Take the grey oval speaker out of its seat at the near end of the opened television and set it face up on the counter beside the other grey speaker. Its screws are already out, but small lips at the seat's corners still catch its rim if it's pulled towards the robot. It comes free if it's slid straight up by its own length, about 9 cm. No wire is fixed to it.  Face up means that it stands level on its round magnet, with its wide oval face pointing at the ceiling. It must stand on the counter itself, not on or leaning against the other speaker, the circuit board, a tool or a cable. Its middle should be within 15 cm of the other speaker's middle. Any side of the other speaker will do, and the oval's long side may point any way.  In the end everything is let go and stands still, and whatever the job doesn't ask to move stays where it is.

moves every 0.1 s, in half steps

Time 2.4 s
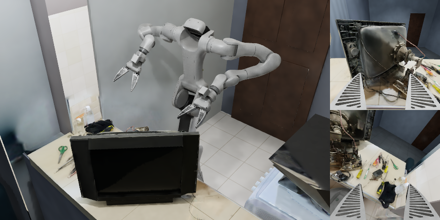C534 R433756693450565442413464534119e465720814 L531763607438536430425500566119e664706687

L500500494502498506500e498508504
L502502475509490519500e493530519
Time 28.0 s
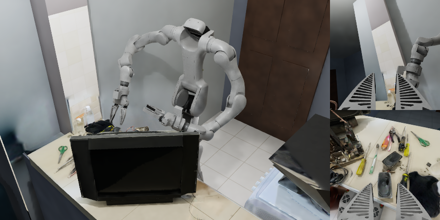C534 R421812671479582447407500536065e454734794 L473762644410470533525526593055e613755651

hold
hold
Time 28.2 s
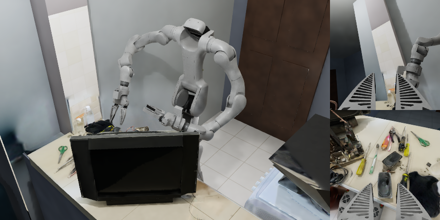C534 R421812671479582447407500536065e454734794 L473762644410470533525526593055e613755651

done
